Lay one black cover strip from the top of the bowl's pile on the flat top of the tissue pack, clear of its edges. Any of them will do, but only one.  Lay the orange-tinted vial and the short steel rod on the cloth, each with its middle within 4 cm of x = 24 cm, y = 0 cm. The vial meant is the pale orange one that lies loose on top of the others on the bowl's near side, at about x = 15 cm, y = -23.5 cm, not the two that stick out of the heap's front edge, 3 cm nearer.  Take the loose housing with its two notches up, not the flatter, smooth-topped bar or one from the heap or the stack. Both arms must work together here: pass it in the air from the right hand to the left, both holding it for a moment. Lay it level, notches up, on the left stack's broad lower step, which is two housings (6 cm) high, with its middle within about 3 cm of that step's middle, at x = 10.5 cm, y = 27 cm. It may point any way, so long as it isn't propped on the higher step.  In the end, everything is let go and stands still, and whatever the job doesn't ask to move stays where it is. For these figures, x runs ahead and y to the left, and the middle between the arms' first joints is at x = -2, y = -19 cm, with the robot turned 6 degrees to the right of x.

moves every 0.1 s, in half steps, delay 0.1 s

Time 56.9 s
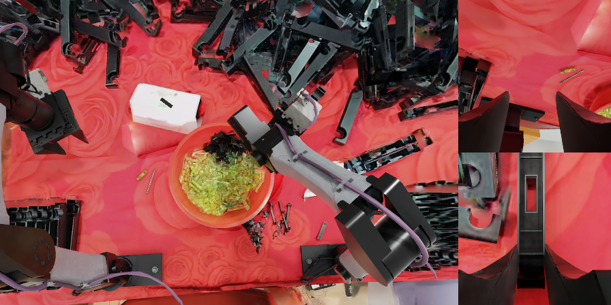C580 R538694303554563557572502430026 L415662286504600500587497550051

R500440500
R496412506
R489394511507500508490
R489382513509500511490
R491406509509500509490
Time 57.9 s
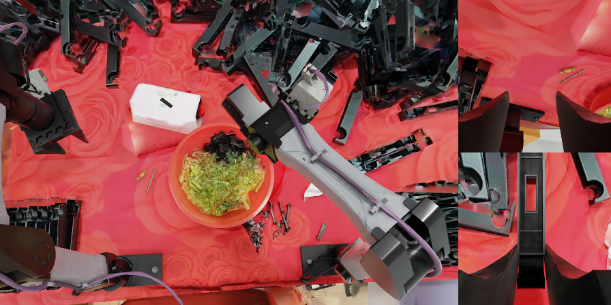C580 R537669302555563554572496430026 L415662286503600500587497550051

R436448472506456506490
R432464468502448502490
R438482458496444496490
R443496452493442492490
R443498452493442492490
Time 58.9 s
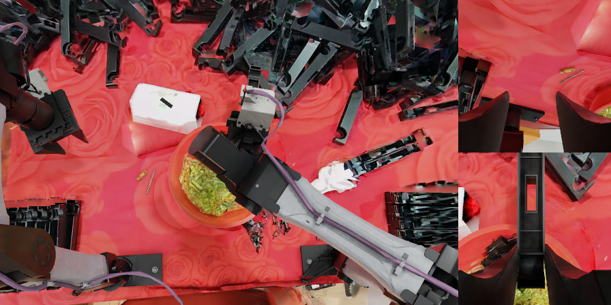C580 R507662292509561579599505485026 L415662286503600500587497550051

R439498452497438492490
R439498452497436492490
R437498450497436492490 L520492507502492500500
R437496452498436492490 L539482514504484498500
R441496452498440494490 L561472522506476498500
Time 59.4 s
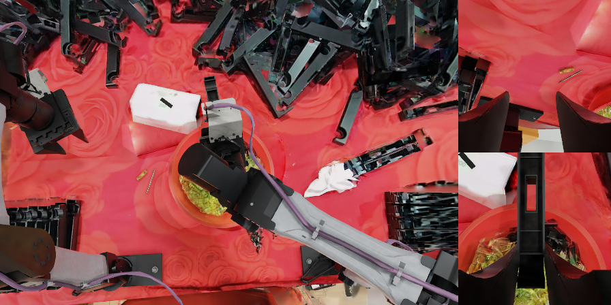C580 R493663285482561577598503520026 L416661286503600500586497551051

R447498455498444494490 L574466527508470497500
R456502459498450494490 L573468525508468497500
R456504461498452494490 L575468525508466497500
R452506461498450494490 L579466525508464495500
R452508461498452496490 L577466525508466495500
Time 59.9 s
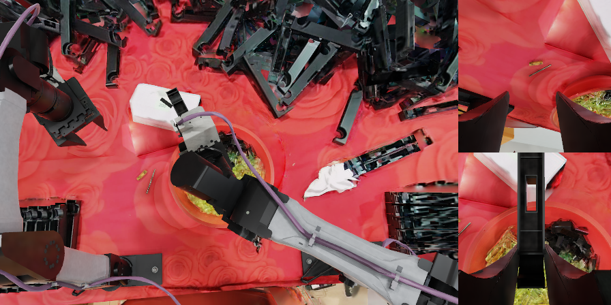C580 R483661280462561569588502547026 L429655291503600504577495564051

R452510463498454496490 L573478517504470496500
R454510465498456496490 L567492510500476496500
R458508467498460496490 L560500504496480498500
R462502472498464498490 L550502503496484498500
R463494476500470500490 L540506504496488498500
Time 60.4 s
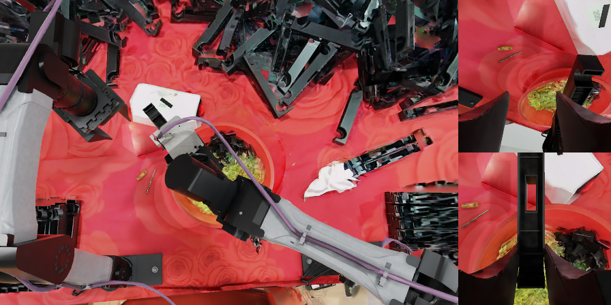C580 R476664275450563559577501564026 L443651294504600508567492573051

R465492478500476502490 L532510502494492500500
R467492482502480504490 L526512500492494500500
R471494484502484504490 L524512499494496500500
R475496484500486504490 L522514499494498500500
R477500485500486502490 L522512499
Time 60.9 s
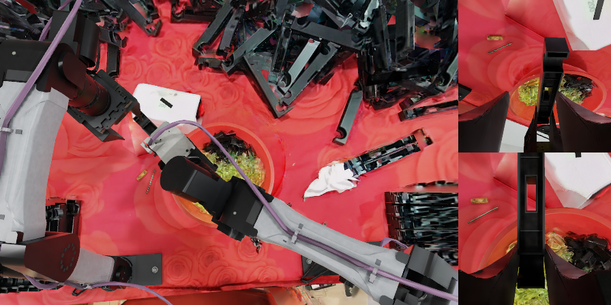C580 R473666273446563555571500570026 L448651294504600506564493577051

R477502485500486502490 L520514497494500500500
R479500485500488502490 L516512499494500500500
R485496487500488502490 L512510499
R487494487500490502490 L508510500
R489492489500490502490 L506510500
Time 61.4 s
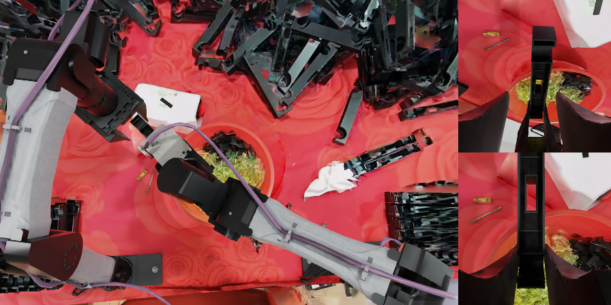C580 R471667273445563554570500571026 L451652293504600504564494577051

R489492489500490502490 L506508500
R489492489500490502490 L506508500
R489492489500490502490 L506508500
R489492489500490502490 L506508500
R489492491500492502490 L506508498
R490492493500494504490 L504508498
R492492498 L502504498
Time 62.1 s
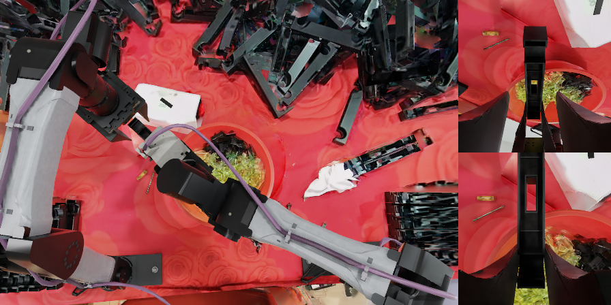C580 R471667272443563552568501573026 L451652294504600504564495577051

R496492498 L502504498
R498494498 L502504498
R498494500 L502504498
R498494500 L502504498
R500494500 L502504498
R498494500 L500504498
R500494500 L500504500
R500494500 L500504498
R500494500 L500504498
R500494500
R500494500
R500494500 L502520496
R500494500 L504536492
R500494500 L507546488496500502500
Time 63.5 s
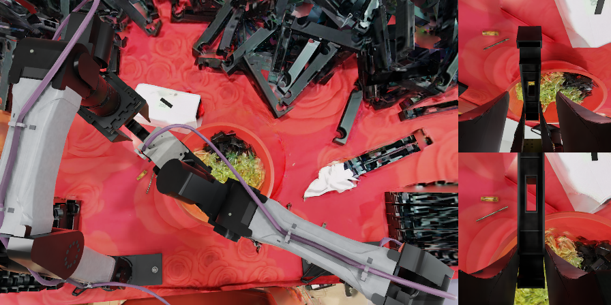C580 R470667271442563551567502574026 L451654293504600503564496577051

R500496500 L505536486
R500496500 L503524488
R500496500 L503516488
R500496500 L501508490
L502504492
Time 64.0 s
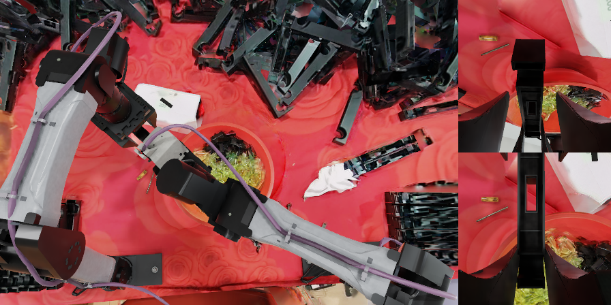C580 R470667271442563551567502574026 L453664292503600498564499577051

L500502492
R500496500 L500502492504500500500
R500496500 L500502492
R500496500 L500498494
R500496500 L500496494
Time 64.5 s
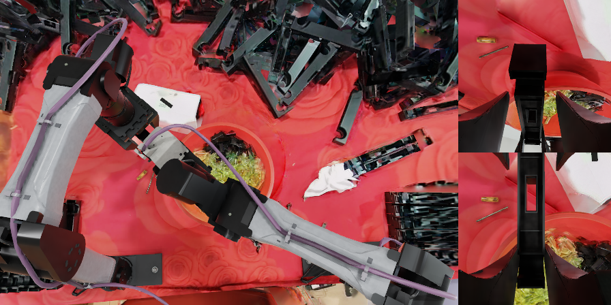C580 R470667271442563551567502574026 L453667291503600498564500577051

R500496500 L498492496
L498490496506500498500
L498490496
L498490496
L498488498506500500500
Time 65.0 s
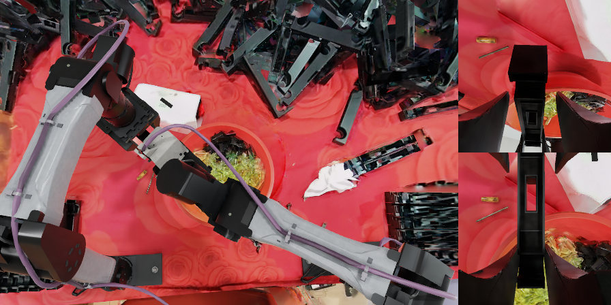C580 R470667271442563551567502574026 L454667291503600497564500577051

L496488498506500500500
L498488498506500500500
L498488498506500498500
L498488498506500498500
L498488498506500498500
L496488498506500500500
L496488498506500500500
L498490498
L498492496504500500460
L498492496504500500460
L498492498504500500466
L498492498504500500474
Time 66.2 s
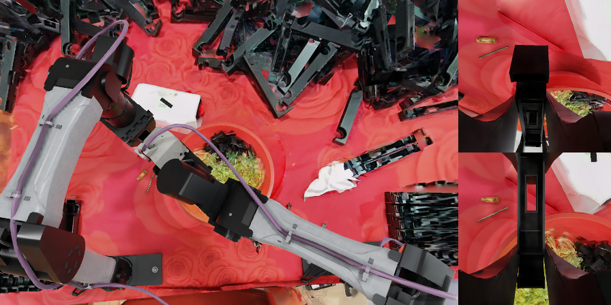C580 R470667271442563552567502574026 L453667291503600498564500577026

L498492498504500500474
L498492498504500500474
L498492498
L498492498
L498494498
L498496498
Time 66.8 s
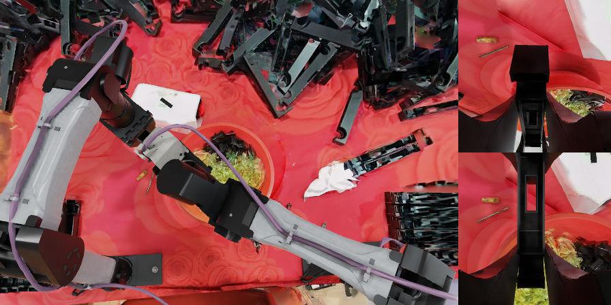C580 R470666271441562552567501574026 L453666291503600499564499577026

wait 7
R500504500
R502504500
R502504500
R502504500500500498528
R502504500500500498528
R502504500500500498524
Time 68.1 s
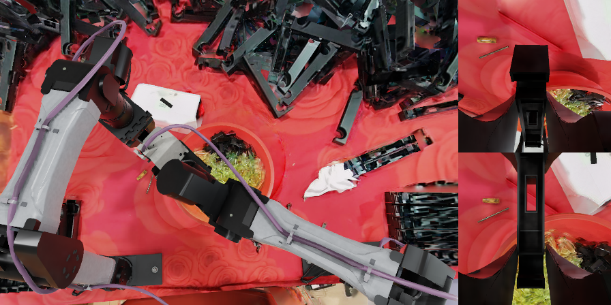C580 R470666271441562552567502574041 L453666291503600500564498577026

R502504500
R502504500 L502506500
R502504500 L500504500
R502504500 L500504500
R517484487 L500506500
R532462474 L500504502
R550444469 L500504500
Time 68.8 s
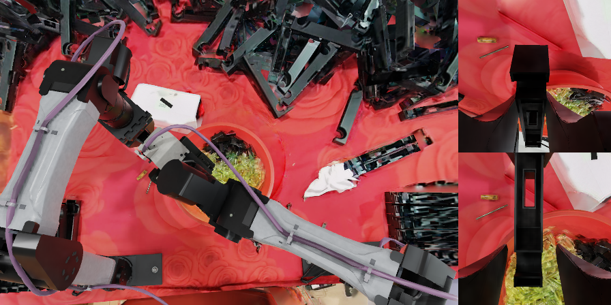C580 R471667270443564551567501574053 L453665290503600501564497576026

R560430472504500506500 L500504502
R574444475 L500504502
R559480482 L500504502
R567502488 L484504497500502500490
R581514493498502494500 L468504492500506500490
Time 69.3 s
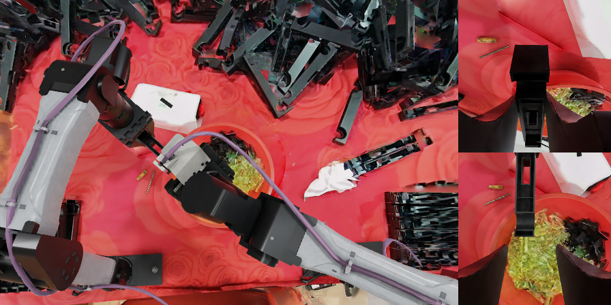C580 R481653265439561552566502575053 L453665290503600501565498576026

R599512494498502494500 L457502487498510500490
R574504501 L460498496502508500490
R558506498 L449496489502512500490
R554518497498498494500 L433498482500518500490
R560522496497498492500 L415496481502520500490
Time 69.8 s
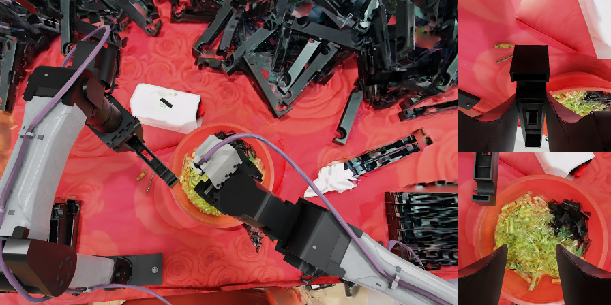C580 R494650264440560553568502574053 L446665287503600499569499572026

R544518497498498494500 L439498486502518500490
R526516498 L439498484500520500490
R516522497498496494500 L433498482500522502490
R516526499496498494500 L415498477500524502490
R516526499496500494500 L439498482500520502490
